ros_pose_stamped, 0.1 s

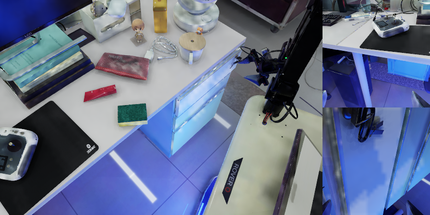R 138 -482 -47, 75 -8 -66, -64 15 -75, 71. L 235 301 121, 98 5 -19, 4 -100 -8, 87. Camera 141 270 724, 24 -47 -85, -89 -46 0
right_pose: {position: {x: 0.1385, y: -0.4820, z: -0.0466}, orientation: {x: -0.581, y: 0.700, z: -0.298, w: 0.289}}
right_gripper: {position: 0.0712}
left_pose: {position: {x: 0.2350, y: 0.3007, z: 0.1210}, orientation: {x: -0.771, y: 0.010, z: -0.635, w: 0.041}}
left_gripper: {position: 0.0872}

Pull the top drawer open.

right_pose: {position: {x: 0.1359, y: -0.4871, z: -0.0486}, orientation: {x: -0.548, y: 0.711, z: -0.307, w: 0.316}}
right_gripper: {position: 0.0701}
